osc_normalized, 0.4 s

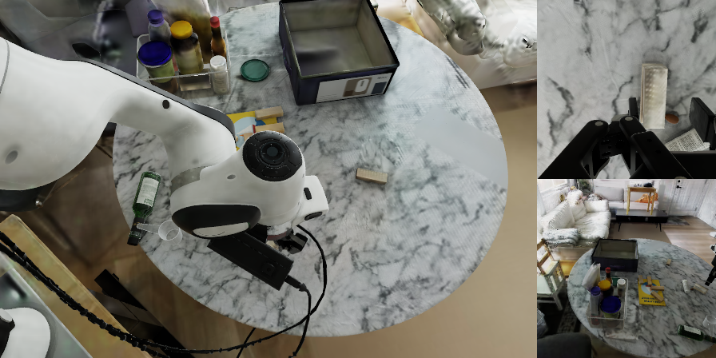R 469 -261 88, 0 0 -100, -16 99 0, 50. Camera 300 -388 774, 35 29 -89, 64 -77 1

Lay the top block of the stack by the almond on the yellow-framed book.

[0.004, -0.003, -0.140, 0.002, -0.004, 0.012, -0.12]
